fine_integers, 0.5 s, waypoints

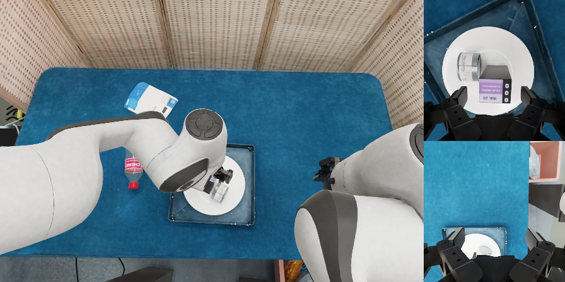R 331 -242 301, 1 0 -100, -100 -2 -1, 85. L 412 13 124, -2 -2 -100, 36 93 -2, 75. Camera 216 -14 875, 37 4 -93, 10 -99 0
33138,-24184,30109,-22380,21973,-65,8496,41228,1323,12393,-5783,-30746,339,7485

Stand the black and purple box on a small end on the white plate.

33141,-24182,30112,-22379,21973,-66,8500,41978,4721,19789,-6082,-30805,-28,7525
